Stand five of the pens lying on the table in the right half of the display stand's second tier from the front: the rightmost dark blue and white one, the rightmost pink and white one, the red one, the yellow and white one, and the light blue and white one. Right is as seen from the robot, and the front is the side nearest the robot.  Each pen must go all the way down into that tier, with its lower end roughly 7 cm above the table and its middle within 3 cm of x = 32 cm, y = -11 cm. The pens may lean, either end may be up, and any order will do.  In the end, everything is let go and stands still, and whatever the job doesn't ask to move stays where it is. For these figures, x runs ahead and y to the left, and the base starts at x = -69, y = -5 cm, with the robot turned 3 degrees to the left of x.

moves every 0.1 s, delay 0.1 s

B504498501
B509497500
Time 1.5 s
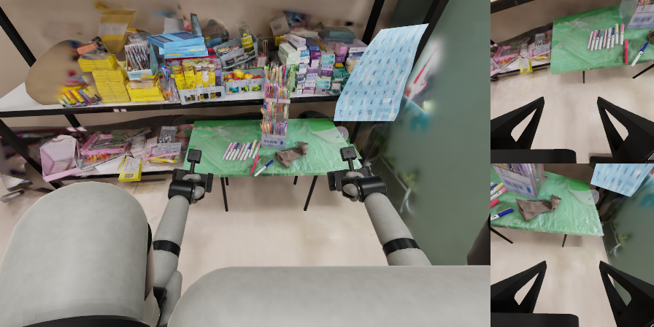C546 R594652386515565575598478500090e582601270 L456654387491565576598518496089e462601269

L501502499 B513495500
B517493500
B518493500
B518493500
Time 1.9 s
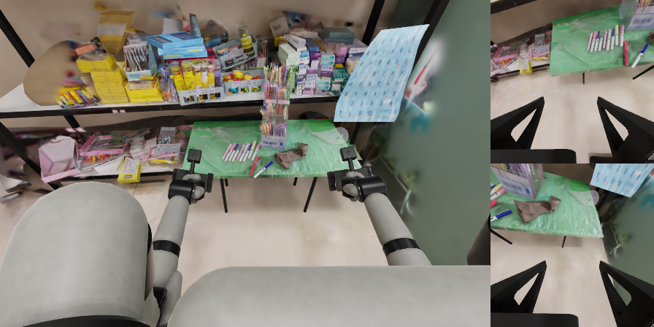C545 R588653383516565574598478499090e576602266 L451655386492565576598518495089e456602267

B518493500
B518493500
B518492500
B518492500
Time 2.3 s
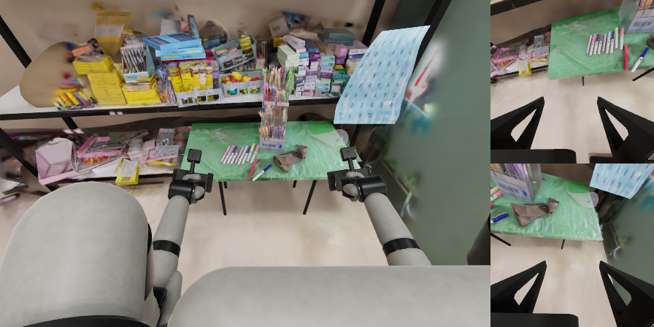C545 R586656384515565574598478500090e575604267 L449657385491565576598518496089e455605266

B518492500
B518493500
B518493500
B518493500
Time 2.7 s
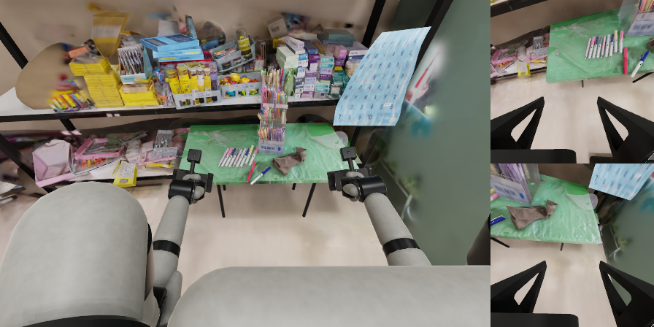C545 R587652386516565574598478499090e575600269 L449653388492565576598518496089e455601269

B517493500
B517493500
B517493500
B518492500
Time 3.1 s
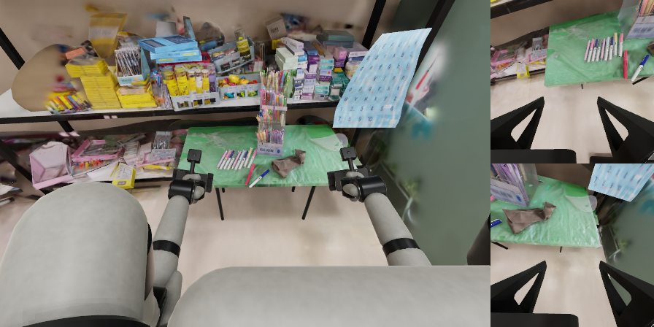C546 R586653383516565574598478499090e573602266 L448655386492565576598518495089e453602267

B518492500
B518492500
B518493500
B518493500
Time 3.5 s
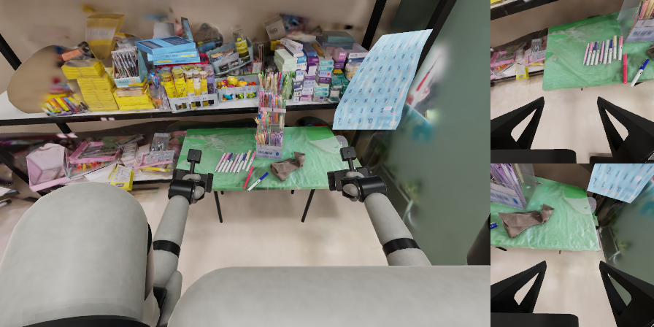C546 R588654386515565574598478500090e576602269 L450655387491565576598518496089e456603269

B518493500
B518493500
B518492501
B518492500
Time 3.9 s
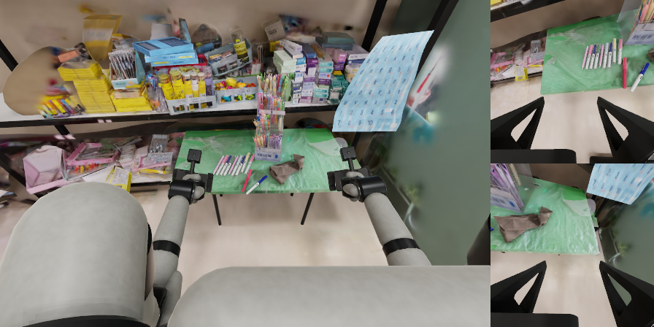C546 R588656383516565574598478499090e575604266 L450657385492565576598518495089e455605266

B518492500
B518493500
B518493500
B518493500
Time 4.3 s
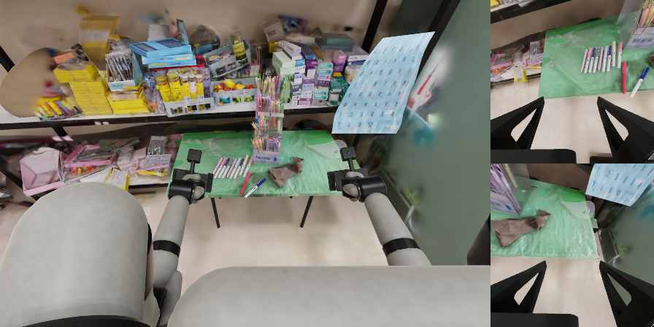C545 R594653385515565574598478499090e581601268 L456654387492565576598518496089e461602268

B518493500
B517493500
B517493500
B517492500
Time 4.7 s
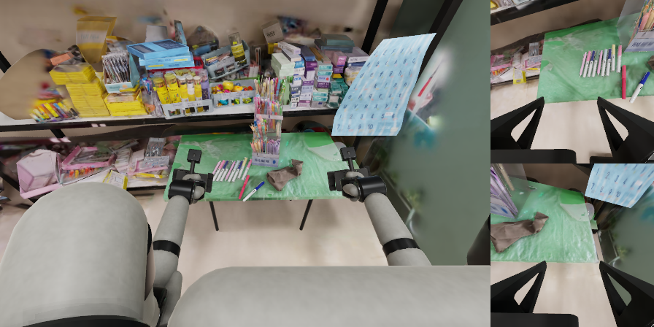C546 R585657385515565574598478500090e573606268 L447659386491565576598518496089e453606268

B518492500
B518492500
B518493500
B518493500
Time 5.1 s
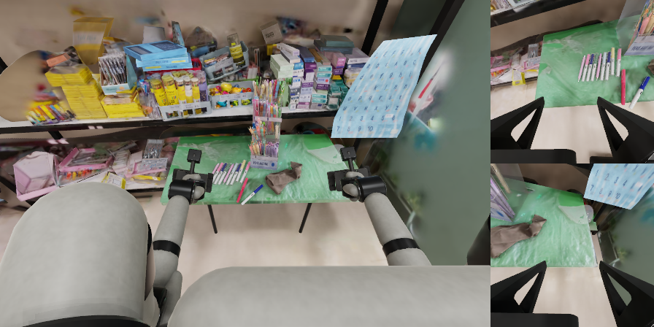C546 R587654382515565574598478499090e575603265 L449655383491565576598518496089e455603265

B518493500
B518493500
B518492500
B518492500
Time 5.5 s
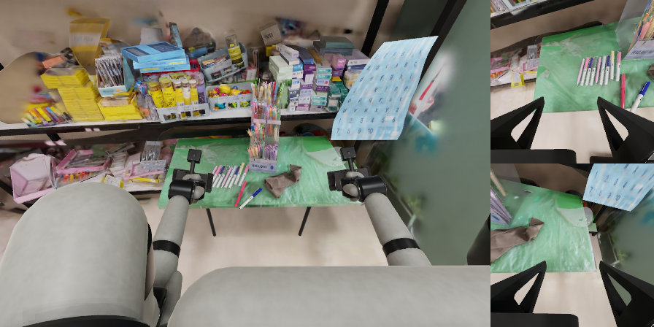C546 R586653385515565574598478499090e573601268 L448654387491565576598518496089e453602268

B518492500
B518493500
B518493500
B518493500
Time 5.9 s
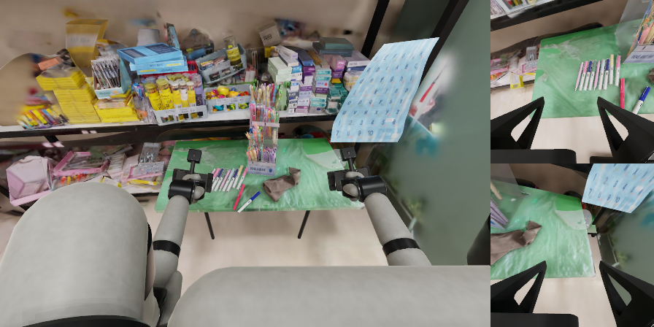C546 R588650382515565574598478500090e576599265 L450652384491565576598518496089e456599265

B518493500
B518493500
B517493500
B517492500
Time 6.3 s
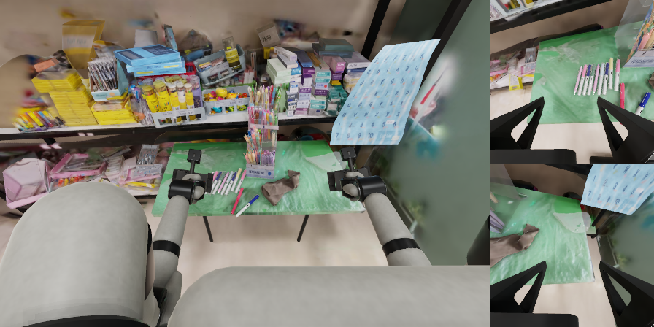C545 R587656382515565574598478499090e574605265 L449658384492565576598518496089e454605266

B517492500
B518492500
B518493500
B518493500
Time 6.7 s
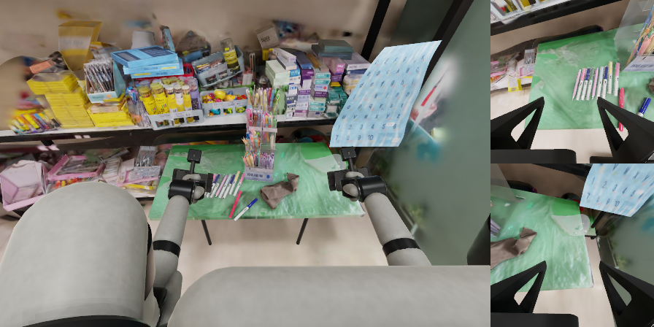C545 R590653386515565574598478499090e578601269 L453654388492565576598518496089e458602270

B518493500
B518493500
B518493500
B518493500
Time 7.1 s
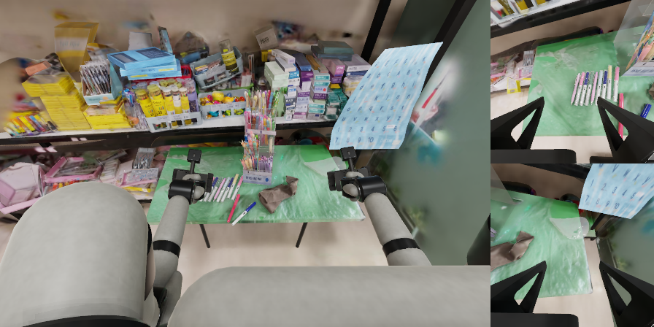C545 R588656384516565574598478498090e575604267 L450657387492565576598518495089e455605269

B518492500
B518492500
B518492500
B518493500
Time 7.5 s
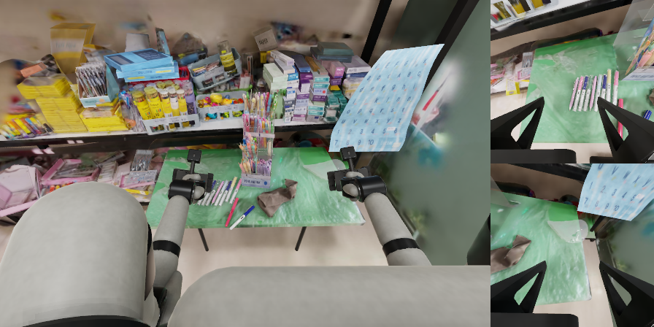C545 R587654383515565574598478499090e574603266 L449656385491565576598518496089e455603266

B518493500
B517493500
B517493500
B517493500
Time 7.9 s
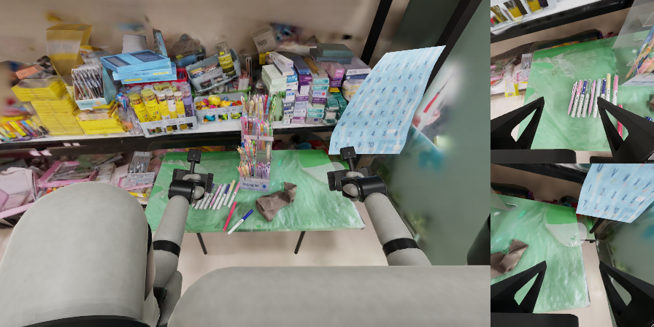C546 R585655382515565574598478499090e573604265 L447657384492565576598518496089e453604266

B518493500
B518492500
B518492500
B518492500
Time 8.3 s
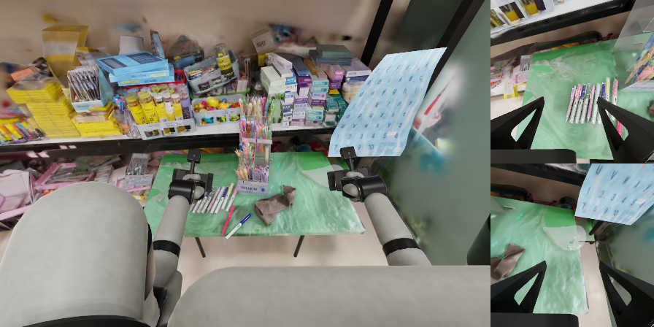C546 R588655382515565574598478499090e575603265 L450656384492565576598518496089e455604266

B518493500
B518493500
B518493500
B518493500
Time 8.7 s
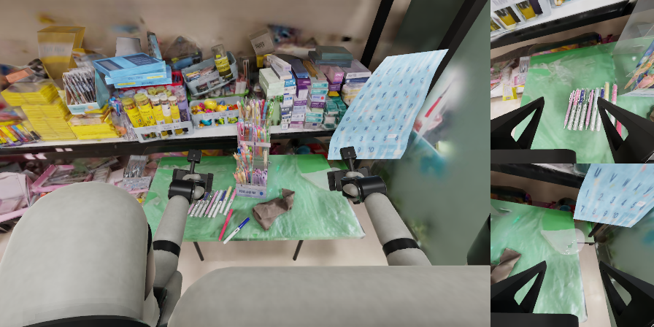C546 R586654381515565574598478499090e574603264 L448656383491565576598518496089e454603264

B518492500
B518492500
B518492500
B518493500
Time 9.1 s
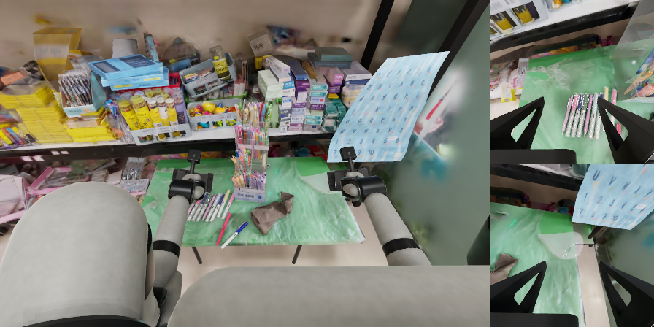C545 R591653386515565575598478500090e579602268 L453655386491565576598518497089e459602268

B518493500
B518493500
B517493500
B517493500
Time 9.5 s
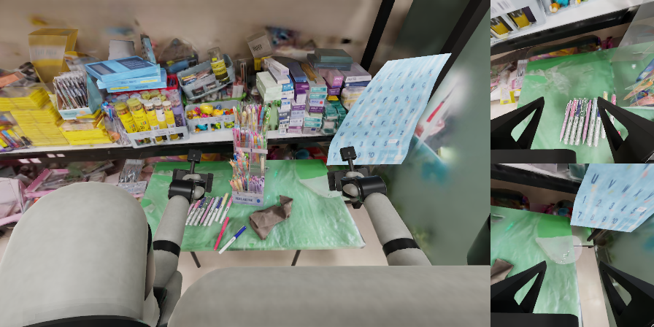C546 R591657381515565574598478499090e578606264 L453659383491565576598518496089e458606264

B517493500
B518492500
B518492500
B518492500
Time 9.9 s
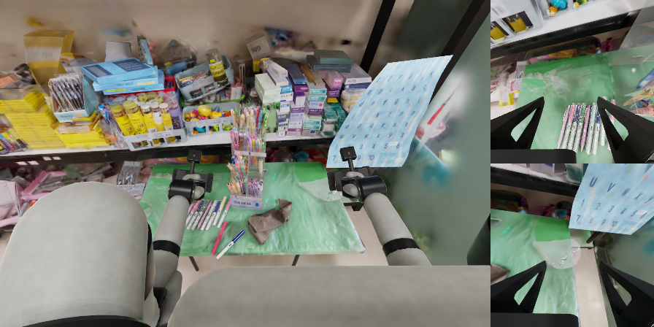C545 R590653384516565574598478499090e577602267 L452655386492565576598518495089e457602267

B513494500
B509496500
hold
hold
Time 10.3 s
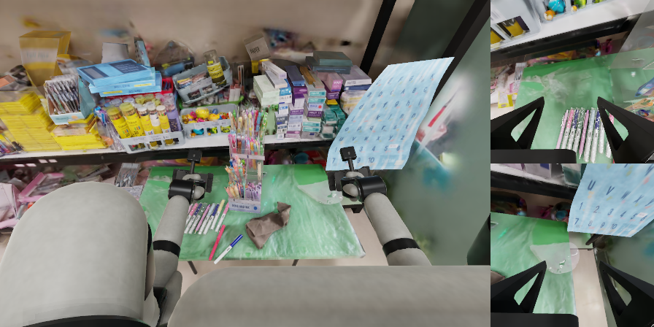C545 R591655384516565574598478499090e578604267 L453657386492565576598518495089e458604268

hold
L501501491500501500460
L502503482499503500460
L503511460497507499460
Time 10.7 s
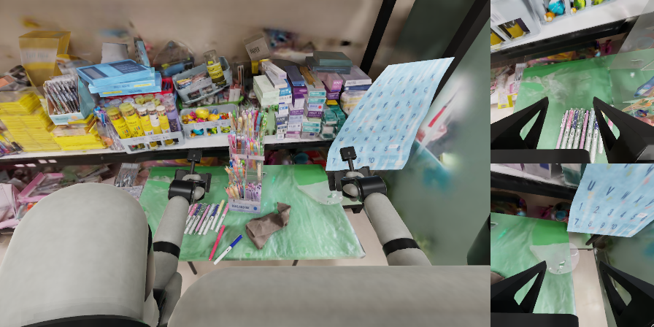C545 R591655384516565574598478499090e578604267 L453656386492564576598518495075e458605267

L507518443495510498473
L510525428494512498489
L512529422493513498500
L512529425493514498500
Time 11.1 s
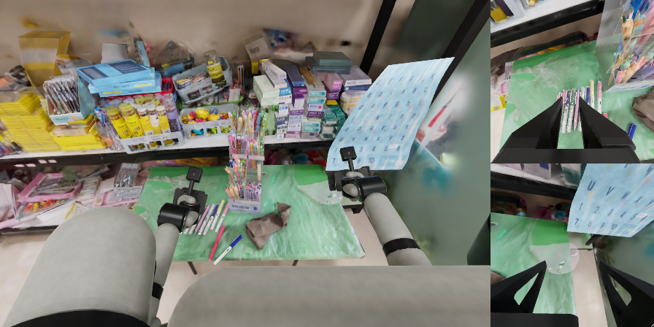C545 R591655384516565574598478499090e578604267 L457661364505567574597515480027e450606247

L515528430494515498500
L517527438495515498500
L516528442495515498500
L515528451494515498500
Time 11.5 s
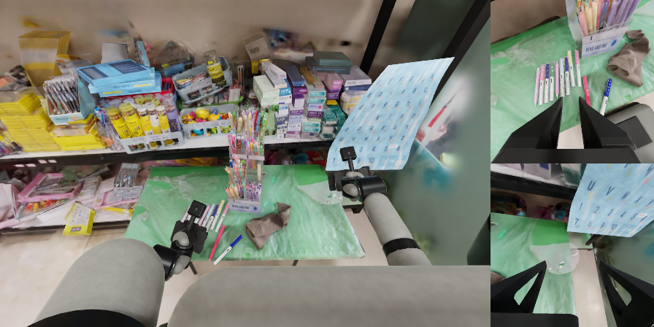C545 R591655384516565574598478499090e578604267 L464671338521572567591510460027e443602228

L513527459495515498500
L511524470496514499500
L509525475495513499500
L509522481495512498500
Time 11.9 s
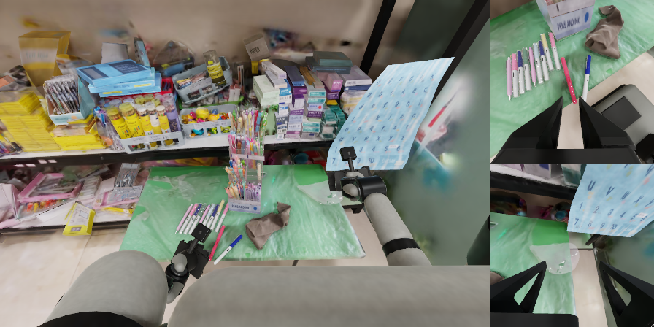C545 R591655384516565574598478499090e578604267 L468680325535574557582505444027e439598224

L504518488497510499500
L501509499499508500500
L501507500499506500500e492497512
L501504500499504500500e493497509
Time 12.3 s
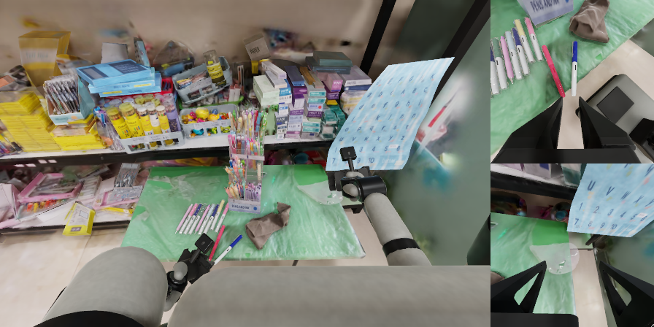C545 R591655384516565574598478499090e578604267 L470687320542576549575501434027e437597226

L499502500
hold
hold
hold
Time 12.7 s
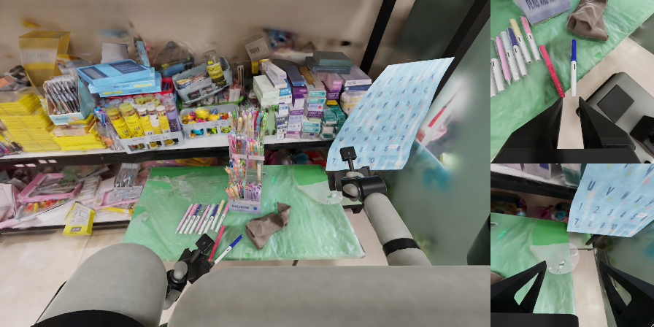C545 R591655384516565574598478499090e578604267 L470688320543576548574501433027e436597228

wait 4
L502503499500501499495
L504505499500501499495
L505506498
L505503500
L503503501
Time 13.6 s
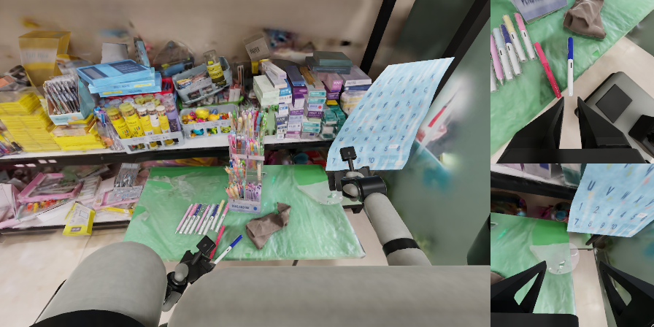C545 R591655384516565574598478499090e578604267 L471690319545576547573499432022e436597228

L502505502
L502505501
L503505503
L503504506
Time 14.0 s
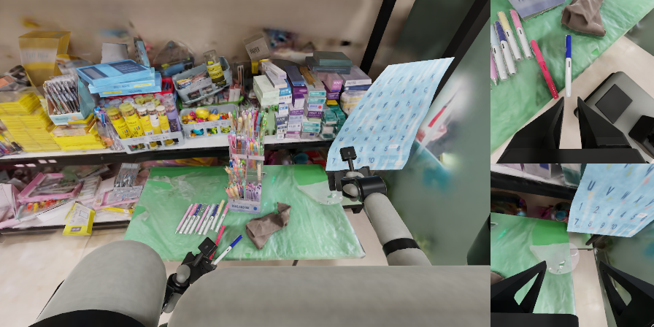C545 R591655384516565574598478499090e578604267 L472692319545576547573499432022e437598229

L504502506
L504501506
L504503506
L503502505
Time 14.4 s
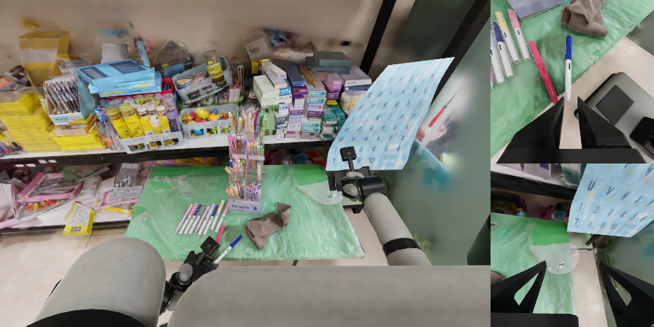C545 R591655384516565574598478499090e578604267 L473693320545576547573499432022e438599230

L503501506
L503501506
L503502505
L502502504
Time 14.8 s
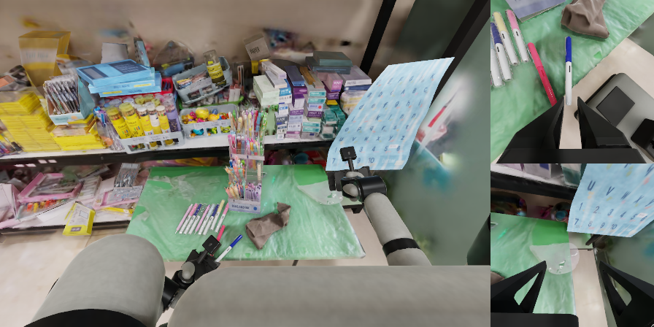C545 R591655384516565574598478499090e578604267 L475694322544576547573499432022e439600231

L501501503
L501500502
hold
hold
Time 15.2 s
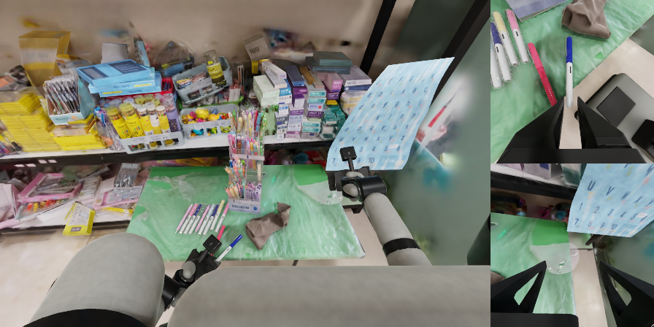C545 R591655384516565574598478499090e578604267 L475694322544576547573500432022e440600232

L501501501501500500495
L501503500501500500495
L500502500500500500493
L500500501500500500493
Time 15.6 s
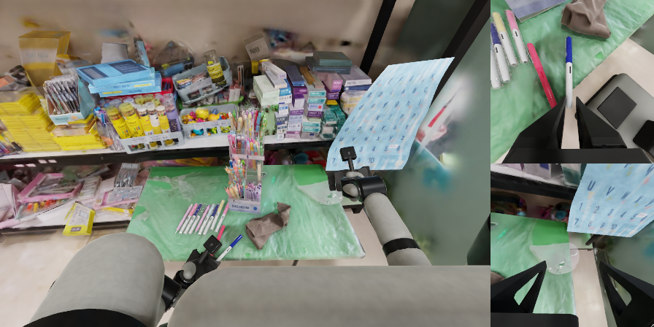C545 R591655384516565574598478499090e578604267 L475695322544576548573500432017e441601232

L500495501501500499494
L500492500502500498495
L498485498503500497495
L495481496502500497495
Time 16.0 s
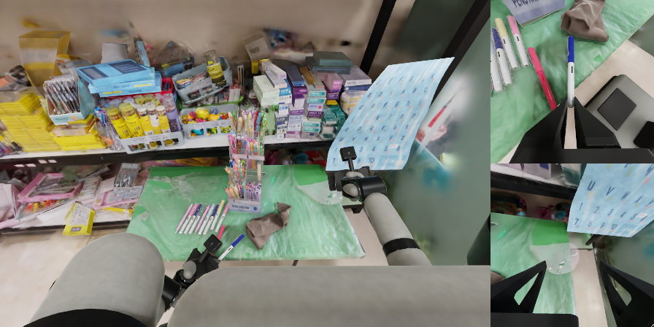C545 R591655384516565574598478499090e578604267 L476693323546574549573500431010e440600232

L495480496501502502506
L498480498501504506500
L500471503502510513500
L499463506503516519500
